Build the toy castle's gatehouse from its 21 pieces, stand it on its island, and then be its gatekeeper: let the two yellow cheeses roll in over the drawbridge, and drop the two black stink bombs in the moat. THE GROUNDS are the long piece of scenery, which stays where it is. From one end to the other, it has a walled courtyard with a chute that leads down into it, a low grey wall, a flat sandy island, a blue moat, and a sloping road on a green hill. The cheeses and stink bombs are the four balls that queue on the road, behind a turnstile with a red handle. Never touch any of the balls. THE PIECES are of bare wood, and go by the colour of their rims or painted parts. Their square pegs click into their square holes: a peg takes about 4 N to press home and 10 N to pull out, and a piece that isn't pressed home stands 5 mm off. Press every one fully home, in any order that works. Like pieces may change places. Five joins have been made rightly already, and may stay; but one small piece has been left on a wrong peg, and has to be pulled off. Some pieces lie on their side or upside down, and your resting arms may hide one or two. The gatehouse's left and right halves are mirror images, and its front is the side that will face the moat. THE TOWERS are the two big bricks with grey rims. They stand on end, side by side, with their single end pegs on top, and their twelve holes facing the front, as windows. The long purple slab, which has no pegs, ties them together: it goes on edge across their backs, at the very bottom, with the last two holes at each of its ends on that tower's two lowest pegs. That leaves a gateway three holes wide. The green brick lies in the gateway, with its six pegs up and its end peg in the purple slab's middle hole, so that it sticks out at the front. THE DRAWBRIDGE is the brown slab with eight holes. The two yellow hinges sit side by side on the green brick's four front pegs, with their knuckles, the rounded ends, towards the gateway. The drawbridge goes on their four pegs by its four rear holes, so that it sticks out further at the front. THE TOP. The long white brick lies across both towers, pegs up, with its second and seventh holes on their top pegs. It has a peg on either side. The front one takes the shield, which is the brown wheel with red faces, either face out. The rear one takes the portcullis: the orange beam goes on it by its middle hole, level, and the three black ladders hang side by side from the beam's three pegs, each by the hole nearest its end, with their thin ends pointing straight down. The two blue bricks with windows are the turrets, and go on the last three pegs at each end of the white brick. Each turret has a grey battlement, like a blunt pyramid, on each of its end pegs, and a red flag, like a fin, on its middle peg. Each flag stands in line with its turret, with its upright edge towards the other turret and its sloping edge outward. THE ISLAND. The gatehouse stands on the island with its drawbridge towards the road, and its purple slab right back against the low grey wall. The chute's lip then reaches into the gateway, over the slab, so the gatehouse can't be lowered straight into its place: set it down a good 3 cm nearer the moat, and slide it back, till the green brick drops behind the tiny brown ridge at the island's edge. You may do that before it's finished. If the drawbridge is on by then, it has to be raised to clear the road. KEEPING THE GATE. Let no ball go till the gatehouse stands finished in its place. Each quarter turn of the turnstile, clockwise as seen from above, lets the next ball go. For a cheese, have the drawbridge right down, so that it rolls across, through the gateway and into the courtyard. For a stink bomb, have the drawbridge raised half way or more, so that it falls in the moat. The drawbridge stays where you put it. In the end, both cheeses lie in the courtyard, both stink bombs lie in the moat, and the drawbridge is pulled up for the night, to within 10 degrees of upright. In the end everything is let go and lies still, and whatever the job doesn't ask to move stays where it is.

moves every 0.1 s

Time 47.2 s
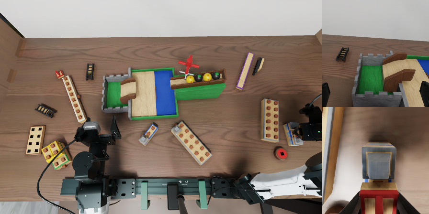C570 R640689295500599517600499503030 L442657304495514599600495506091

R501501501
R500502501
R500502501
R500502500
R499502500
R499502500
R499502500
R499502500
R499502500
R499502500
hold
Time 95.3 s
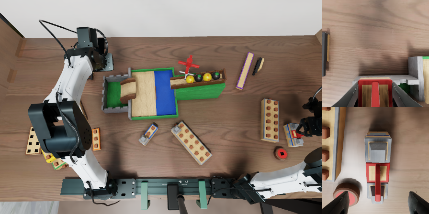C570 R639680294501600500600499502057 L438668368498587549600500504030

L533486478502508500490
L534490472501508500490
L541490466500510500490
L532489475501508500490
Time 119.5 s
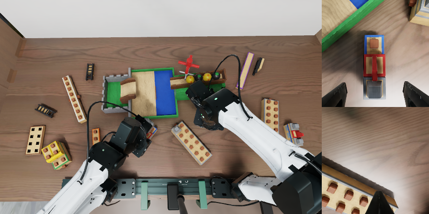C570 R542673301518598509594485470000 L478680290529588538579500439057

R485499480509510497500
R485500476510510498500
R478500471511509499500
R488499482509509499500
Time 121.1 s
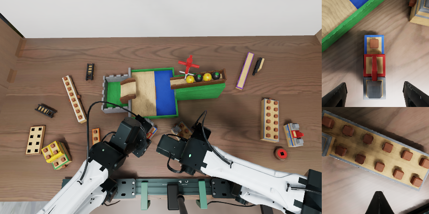C570 R526678278516595526588498452000 L478680290529588538579500439057

R506508504505501499500
R505506504504501499500
R506504503504501498500
R505501504504501498500
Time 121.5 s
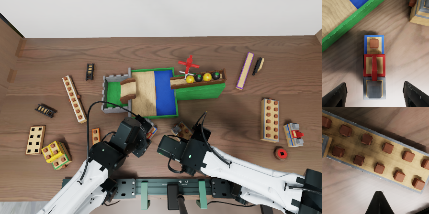C570 R526680278516595526588499452000 L478680290529588538579500439057

R505501504504500498500
R505501504504500498500
R505501504504500498500
R504501504504500498500
R504500504504500498500
R504500503504500498500
R504500503504500498500
R505501503503500498500
R504501503503500498500
R504501503503500499500
R504501503503500498500
R505501503503500498500
R505500503503500498500
R505500503503500498500
R505500503503500498500
R504500503503500498500
R504500503503500498500
R504501503503500499500
R504501502503500499500
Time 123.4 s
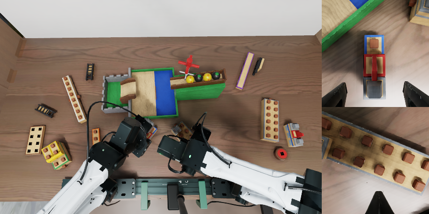C570 R526680278516595527588499452000 L478680290529588538579500439057

R504500502503500499500
R503499503503500499500
R503499503503500499500
R503499503
R504507505
R505514507
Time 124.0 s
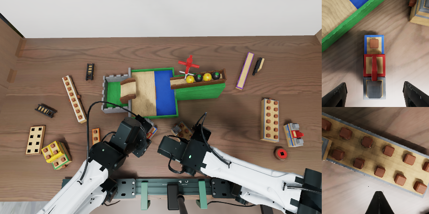C570 R526681279515595528588500452000 L478680290529588538579500439057

R506514506
R507514506
R507514507501499497500
R507514506500499496500
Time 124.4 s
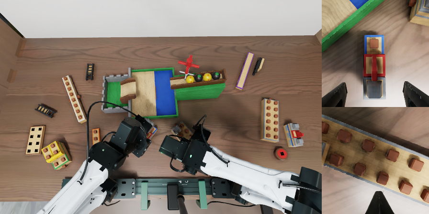C570 R527685280514595529587502451000 L478680290529588538579500439057

R508513505500499496500
R507512504500499497500
R507511504500499497500
R506511504500499496500
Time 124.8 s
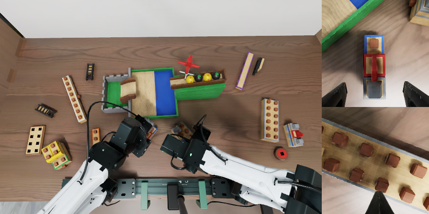C570 R527688281514595529587502451000 L478680290529588538579500439057

R506511504500499496500
R506509503500499496500
R506506503500499497500
R505504502500499497500
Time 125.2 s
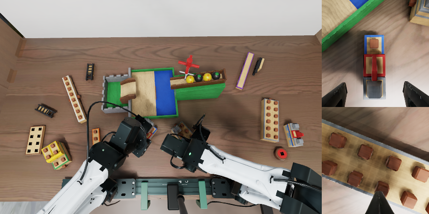C570 R527689281515595529587502452000 L478680290529588538579500439057

R505504502500499497500
R505504502
R505504502
R505504502
R505504502
R505504502
R504503501
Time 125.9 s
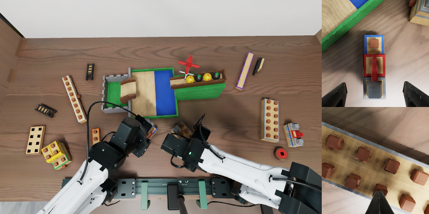C570 R528690282516594529588500452000 L478680290529588538579500439057

R502502501
hold
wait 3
R501502501
R501503502
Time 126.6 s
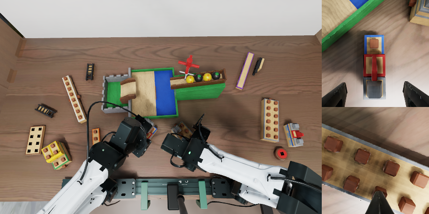C570 R529690282516594530588500452000 L478680290529588538579500439057

R502503501
R502502500
hold
hold
hold
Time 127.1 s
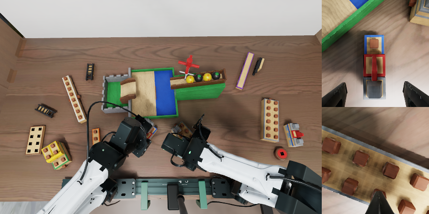C570 R529691282517594529588499452000 L478680290529588538579500439057

L500492502499499500481
L501484504497497501481
L505472511495493499490
L508467515493489497500
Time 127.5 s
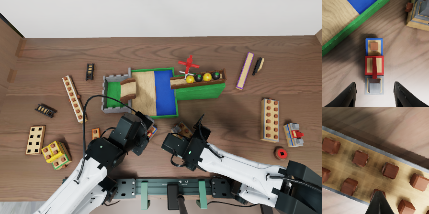C570 R529691282517594529588499452000 L479673292528589536580499441038

L512466518490483495500
L513468518487480494500
L515471519486477494500
L517474519486476493500
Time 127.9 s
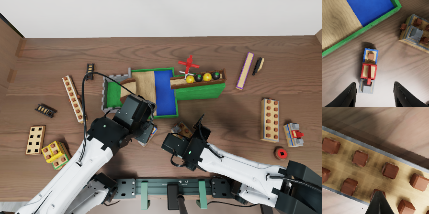C570 R529691282517594529588499452000 L483662297525593528589489455038

L518480519486475494500
L519483518486474494500
L519488517485474495500
L520491516485474495500
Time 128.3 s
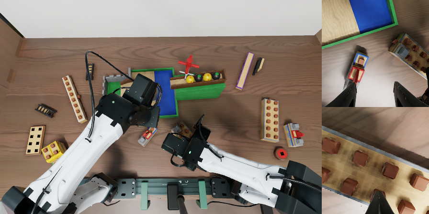C570 R529691282517594529588499452000 L489655304523595520596481480038

L522496514485474496500
L523499513485474496500
L523503512485474497500
L523506511485474498500
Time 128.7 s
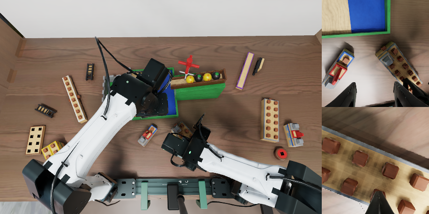C570 R529691282517594529588499452000 L495653309523597512597477505038

L523510509484475499500
L523513508484475500500
L523518506484475501500
L524522504484474501500
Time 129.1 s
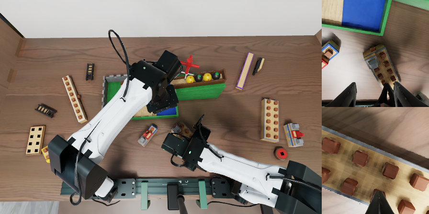C570 R529691282517594529588499452000 L503656313521598502593479530038

L524528499483474503500
L523533495483475504500
L519539488484478504500
L515540484485481504500
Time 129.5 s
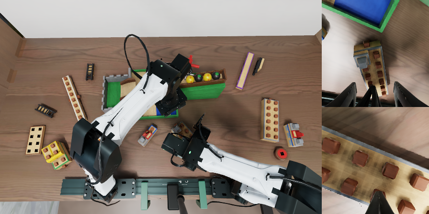C570 R529691282517594529588499452000 L510665312520598492585487551038

L511539482487484504500
L504539478488488505500
L499536478490492505500
L497530480491494505500
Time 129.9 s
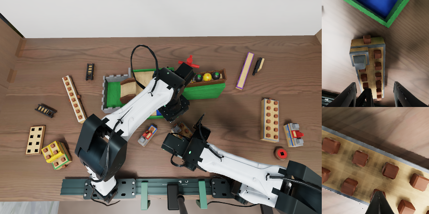C570 R529691282517594529588499452000 L512672308520597487580492560038

L496526482493496504500
L497524484494496504500
L496520486494497504500
L497518487495498503500
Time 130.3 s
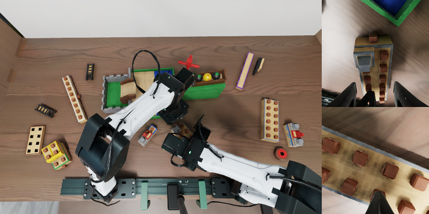C570 R529691282517594529588499452000 L512676305519597484579494561038

L497519487495498503500
L496520486495498504500
L496519486496498504500
L496518487496498503500
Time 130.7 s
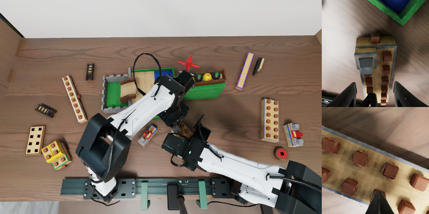C570 R529691282517594529588499452000 L512678304519597483579495561038

L495515489496498503500
L496512490496498503500
L496511492497499503500
L496511492497499503500
L496511492497499503500
L496511492497499503500
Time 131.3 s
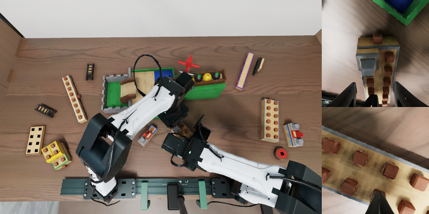C570 R529691282517594529588499452000 L512679303519597483579496562038

L496511492497499503500
L497509493497499503500
L498507496498499502500
L498505498
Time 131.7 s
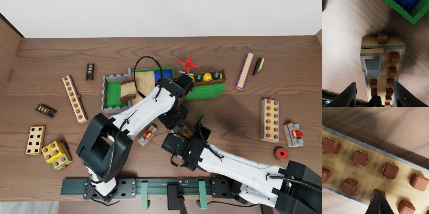C570 R529691282517594529588499452000 L511680302517597481579498562038

L498505498
L498505498
L498505498
L498505498
L499505498
L499505498
L499504499
L499504499
L499504499
L499504499
L499503499
L499503500
L499503500
L499503500
L499502500
L499502500
L501508499
L501513498
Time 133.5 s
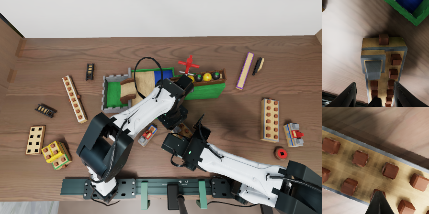C570 R529691282517594529588499452000 L511682302517597481578498562038

L501515496
L500514496
L500510497
L500510498
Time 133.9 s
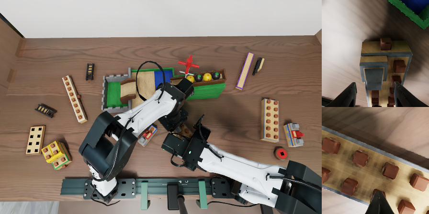C570 R529691282517594529588499452000 L512686301517597481578499562038

L500510498
L501511497
L500509497
L500506498
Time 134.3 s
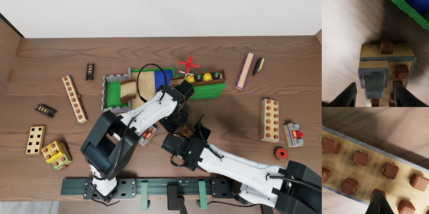C570 R529691282517594529588499452000 L512688300517597481578499562038

L499503499
L499502499
L500502499
L500502499
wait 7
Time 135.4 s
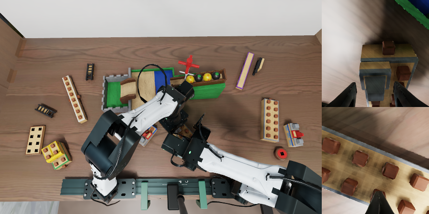C570 R529691282517594529588499452000 L512689300516597480578499562038

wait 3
L500504499
L501506498
L500508497
L501508497
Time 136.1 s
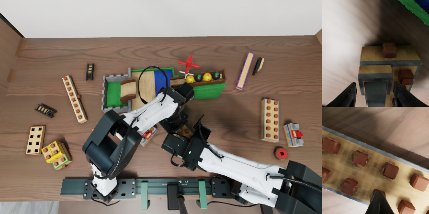C570 R529691282517594529588499452000 L513691299517597480578499562038

L501508498
L501508498
L500505499
L500502499
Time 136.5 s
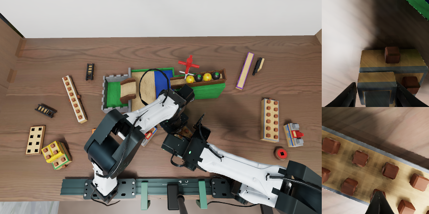C570 R529691282517594529588499452000 L513693299516597480578500562038

hold
hold
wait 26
L500500500500499500480
L500500500500499500480
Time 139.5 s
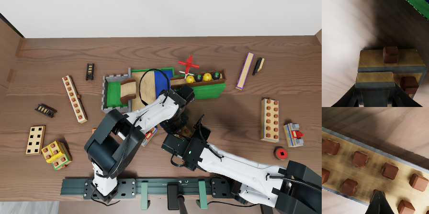C570 R529691282517594529588499452000 L513693299516597480578500562030

L499500500500499501488
L499500500500500501488
L499500500500500500488
R504508492495501499500
R508517483490501497500
R512524475486501496500
R515530469482501495500
R517532467481501494500
R514529468482502496500 L502493501500500499490
R514529469482502496500 L504488501501500497490
R514529468482501496500 L505487502501499496490
R514529468482501496500 L507484503501499495490
R514529469482502496500 L508481503502499495490
R514529468482501496500 L509479503502499494490
R514529468482501496500 L510476504502499493490
R514529468482501496500 L511473504502499492490
R514529469482502496500 L511473504502499492490
R514529468482502496500 L512471505503499492490
R514529468482501496500 L513470505503499491490
R514529469482501496500 L512470505503499491490
R514529468482502496500 L512470505503499491490
R514529468482502496500 L512470505503499491490
R514529468482501496500 L512470505503500491490
R514529468482501496500 L512470505503500491490
R514529469482501496500 L512471505503499491490
R514529468482501496500 L512471505503500491490
R514529468482502496500 L512471505502500491490
R514529469482502496500 L512471505503500491490
R514529469482501496500 L513471505503500491490
R514529468482501496500 L513471505503500491490
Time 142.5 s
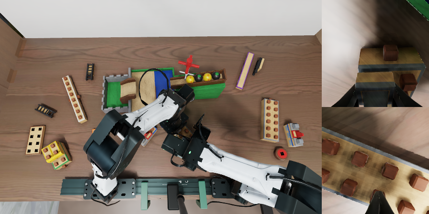C570 R529691282517594529588499452000 L513691299518597481578498563030

R514529468482502496500 L512473505502500492490
R514529468482502496500 L509486504501500495490
R514529468482501496500 L503496501
R514529468482501496500 L501497502
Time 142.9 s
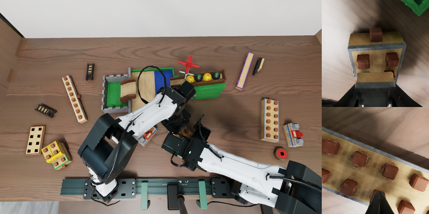C570 R529691282517594529588499452000 L516686299523596482577493563030

R514529468482501496500 L501497502
R514529469482501496500 L501497502
R514529468482501496500 L501497502
R514529468482502496500 L501497502
R514529468482502496500 L501497502
R514529468482501496500 L501497502
R514529469482501496500 L501497502
R514529468482501496500 L501497502
R514529468482502496500 L501497503
R514529469482502496500 L501497502
R514529469482501496500 L500499502
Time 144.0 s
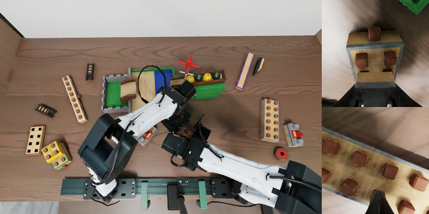C570 R529691282517594529588499452000 L516686300524595482577492563030

R514529468482501496500
R514529468482502496500
R508517481489501498500
R502505493496501499500
R500502497499500500500
R499499501501500500500
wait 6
R498492498 L499492501501501500490
R497484495 L498485501501503500490
R495472489498501502500 L494482502503509501490
R488460485497501507500 L492484504505514501490
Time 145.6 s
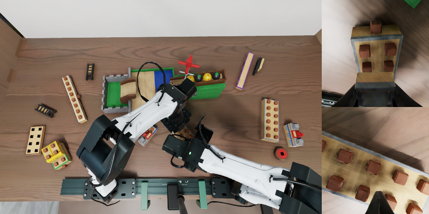C570 R532687279522594526588493452000 L515681299522596481580493560030

R483464489498501510500 L492491504505513501490
R487469481493501512500 L489495505505515501490
R494471472488501512500 L486495505505518502490
R494473471487501512500 L486495505505518501490
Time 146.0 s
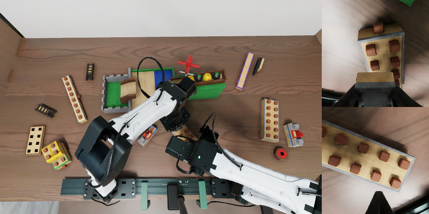C570 R533678273517597519588494452000 L513679299518597481587493548030

R492473471486501514500 L484495506505521501490
R495475468484501514500 L481496506505524502490
R496478469485501513500 L480497506505527503490
R494480474487500513500 L479498507505529502490
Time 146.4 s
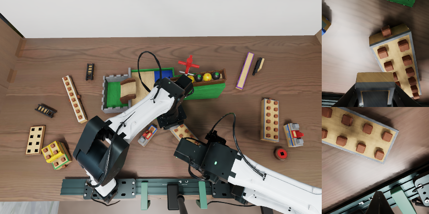C570 R535673265508599506587495452000 L507678300511597480596494528030

R492485483491500510500 L479499506504530502490
R491488490495500508500 L478499506504530502490
R491490495497499506500 L478500505503530502490
R492491497498499505500 L478500505503531503490
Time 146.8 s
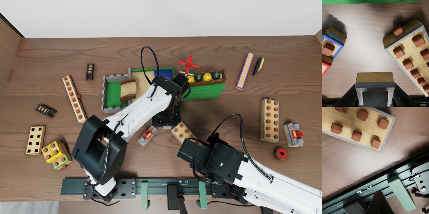C570 R535672262505600501587496451000 L501678300504598480600496500030

R492491498498499505500 L478502504501531503490
R493491498499499505500 L478503504501531503490
R493491498499499504500 L477505504499530503490
R493491498499499504500 L476506503498530503490
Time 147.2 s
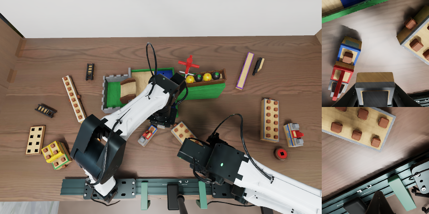C570 R535672262504600500587497451000 L496677301496598481596499473030

R493491498499499504500 L476509501497530503490
R493491498499499504500 L476513499496529504490
R493491498499499504500 L478517496495526504490
R493491498499499504500 L479520494494521504490
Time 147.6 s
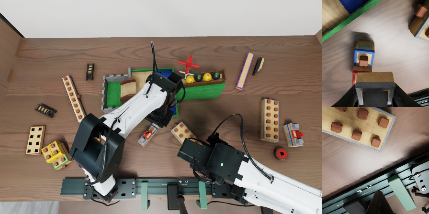C570 R534671262504600500587497451000 L491678302490598482586499449030

R493491498499499504500 L482520494495516504490
R494493499499499504500 L485518495495511504490
R496496499 L489518495496507503490
R498498499 L490520495496505503490
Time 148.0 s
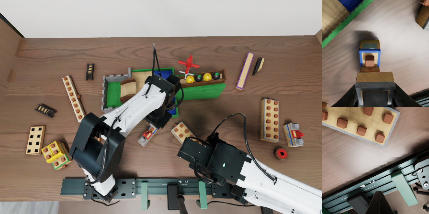C570 R533670261501600500588499452000 L489680302488598483580499441030

L490522494496503503490
L490522494495503504490
L491522494495502504490
L491520494495502504490
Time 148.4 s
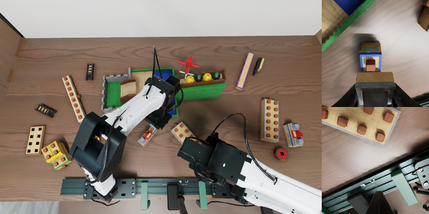C570 R533670261501600499588499452000 L489682303488598483579500439030

L491518493495501504490
L491517493495501504490
L491517493495501503490
L491517493495501503490
L491516493495501504490
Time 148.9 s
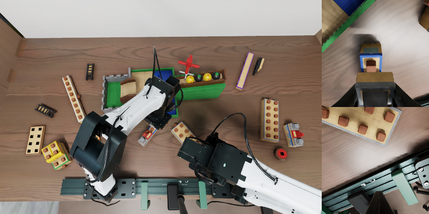C570 R533669261500600499588500452000 L489683303488598483579500439030

L492516493495501504490
L492516493495501503490
L492516493495501503490
L492516493495501503490
L492516493495501503490
L492516493495501503490
L493513494496501503490
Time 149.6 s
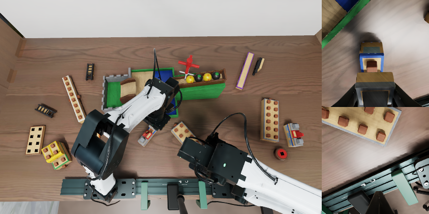C570 R533669261500600499588499452000 L488685301486597480579499439030

L496507496
L498503499
hold
L499502500
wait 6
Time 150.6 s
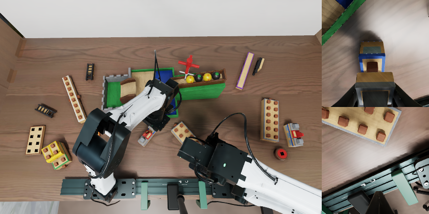C570 R533669261500600499588499452000 L487687301485597479579499438030

hold
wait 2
L499503499
L498505499
L498505499
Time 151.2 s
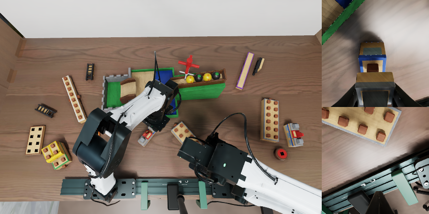C570 R533669261500600499588499452000 L487688301484597479579500438030

L498506500
L498507500501500500490
L497506499
L498503499
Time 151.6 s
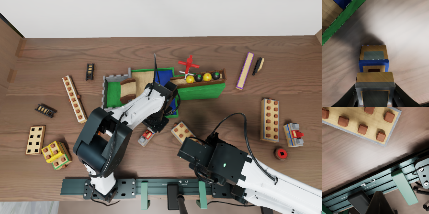C570 R533669261500600499588499452000 L486690300484597480579500438030

hold
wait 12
L499500499
L498500498501499499490
L498500497
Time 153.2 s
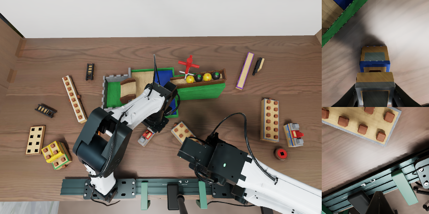C570 R533669261500600499588499452000 L486691301485597481579500438030

L498500497
L498499497
L499499497
L499499497
L499499497
L499499497
L499499497
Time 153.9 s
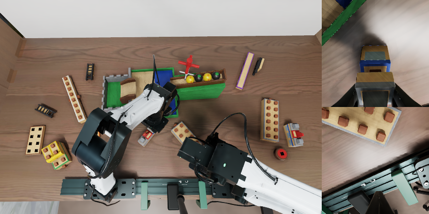C570 R533669261500600499588499452000 L485691300485597481579500438030

L499500498
hold
L501498501
L501497501
L500498500
L500500500500500500490
